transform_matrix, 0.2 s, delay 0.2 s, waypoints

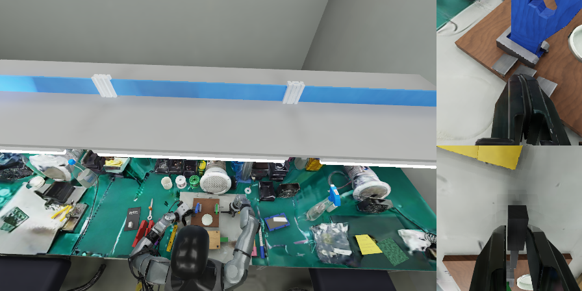R 333 -141 31, -3 21 -98, -100 -5 2, 14. L 319 97 25, 52 -64 -56, -78 -62 0, 0. Camera -48 -66 1090, 64 3 -76, 7 -100 2
right matrix: 0.046 -0.998 -0.032 0.333 -0.977 -0.052 0.206 -0.141 -0.207 0.022 -0.978 0.031; gripper: 0.014
left matrix: 0.349 -0.781 0.518 0.319 -0.441 -0.624 -0.645 0.097 0.827 -0.004 -0.562 0.025; gripper: 0.000

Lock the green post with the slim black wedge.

right matrix: 0.054 -0.998 0.018 0.345 -0.978 -0.049 0.203 -0.138 -0.202 -0.029 -0.979 0.045; gripper: 0.000
left matrix: 0.362 -0.782 0.508 0.317 -0.445 -0.624 -0.642 0.097 0.819 0.007 -0.574 0.022
